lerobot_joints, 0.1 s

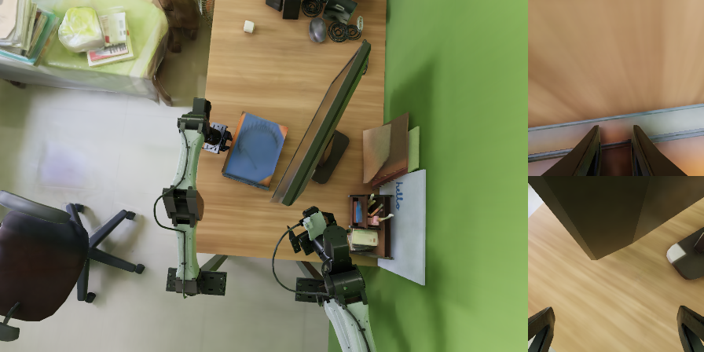R joints 17 53 49 -45 -15 -10, 243 -114 205, 54 42 -73, 55 -83 -7, 98. L joints 1 153 139 -77 28 -74, 508 157 28, 0 -47 -88, 96 -24 13, 27. Camera 255 9 1111, 13 1 -99, 7 -100 0
{"right_j1.pos": 16.7, "right_j2.pos": 53.0, "right_j3.pos": 49.2, "right_j4.pos": -44.8, "right_j5.pos": -14.6, "right_j6.pos": -10.0, "right_grip.pos": 99, "left_j1.pos": 0.9, "left_j2.pos": 152.9, "left_j3.pos": 139.4, "left_j4.pos": -76.6, "left_j5.pos": 28.0, "left_j6.pos": -73.5, "left_grip.pos": 27}

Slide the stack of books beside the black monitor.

{"right_j1.pos": 16.7, "right_j2.pos": 53.0, "right_j3.pos": 49.2, "right_j4.pos": -44.8, "right_j5.pos": -14.6, "right_j6.pos": -10.0, "right_grip.pos": 100, "left_j1.pos": -5.0, "left_j2.pos": 152.7, "left_j3.pos": 137.9, "left_j4.pos": -78.2, "left_j5.pos": 31.7, "left_j6.pos": -79.2, "left_grip.pos": 27}
